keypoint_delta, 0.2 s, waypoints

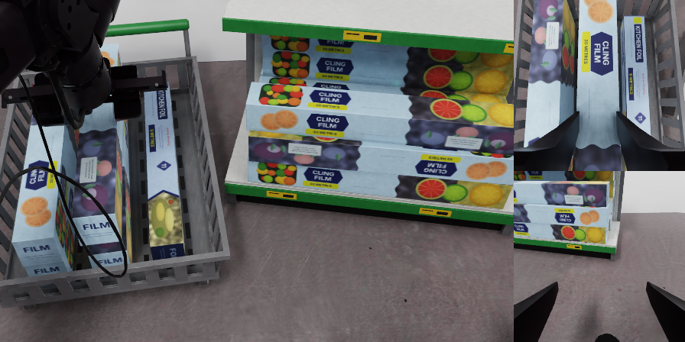R 307 506 314, -4 26 96, 100 1 4, 92. L -189 448 547, -8 87 49, 99 1 16, 36. Camera 617, 0 70 71, 100 0 0

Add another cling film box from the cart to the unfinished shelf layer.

R500500500 L500483489463498499535499510
